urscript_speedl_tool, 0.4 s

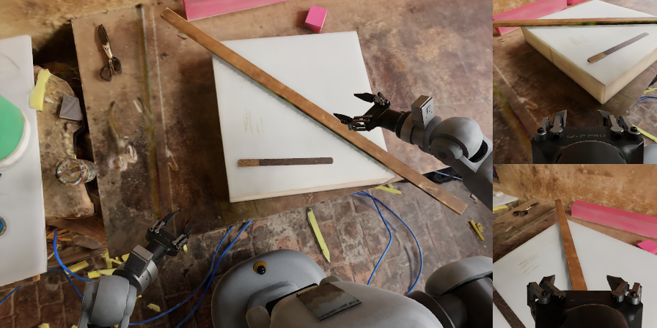R 322 830 416, -56 60 57, 72 1 69, 85. L -114 927 113, 38 66 65, 85 3 -53, 50. Camera 1099, 6 96 28, 100 -6 0

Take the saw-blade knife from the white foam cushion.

speedl(in_tool([0.009, -0.001, 0.064, 0.08, -0.30, -0.08]), a=5) # right
rq_move(43) # right
speedl(in_tool([0.095, 0.029, 0.078, -0.37, -0.02, 0.33]), a=5) # left
rq_move(131) # left
